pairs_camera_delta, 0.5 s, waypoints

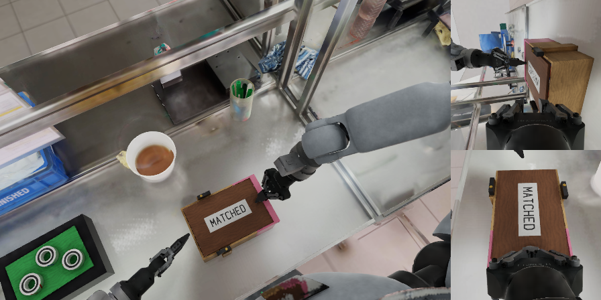R 91 146 915, -45 56 70, -44 -82 36, 0. L -103 232 840, 66 -56 49, -21 49 85, 27. Camera 988, 0 -40 -91

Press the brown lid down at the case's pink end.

R: position x=+0 y=+2 z=+7 rotation rx=+0.1 ry=+0.0 rz=+0.1 | L: position x=+27 y=-22 z=+22 rotation rx=-0.1 ry=+0.0 rz=+0.1 grip=-5
